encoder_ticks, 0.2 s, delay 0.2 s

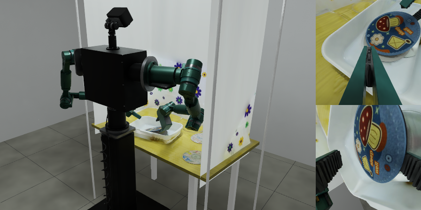R joints 138 -94 9 58 31 -37 -64, 420 83 91, 30 60 -74, -34 -66 -67, 80. L joints 89 67 -64 -96 -32 33 13, 411 276 108, 54 -60 -59, -75 -66 0, 0. Camera -992 -1085 917, 72 60 -34, 64 -77 0
3620,976,2153,2708,2402,1622,1316,80,3061,2815,1315,959,1687,2426,2195,0

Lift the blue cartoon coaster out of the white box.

3620,976,2153,2708,2402,1622,1316,79,3093,2811,1307,961,1680,2375,2211,0
